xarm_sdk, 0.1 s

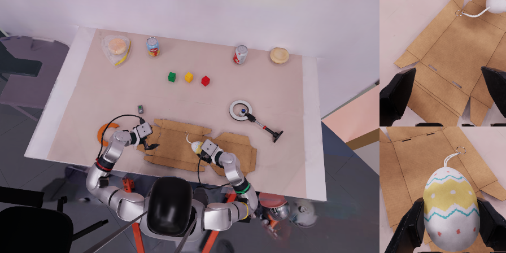R 278 -80 73, 41 66 -63, 87 -48 6, 53. L 305 136 103, 37 -65 -67, -86 -51 1, 84. Camera 2 -39 1057, 36 2 -93, 10 -99 2
right.set_servo_cartesian([277.6, -80.3, 73.3, 174.2, -50.6, 65.5])
right.set_gripper_position(542)
left.set_servo_cartesian([304.6, 135.9, 103.2, 178.9, -48.0, -58.8])
left.set_gripper_position(850)

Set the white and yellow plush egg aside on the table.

right.set_servo_cartesian([271.1, -114.8, 74.7, 173.6, -50.6, 60.0])
right.set_gripper_position(473)
left.set_servo_cartesian([304.7, 135.7, 103.3, 178.8, -48.0, -58.8])
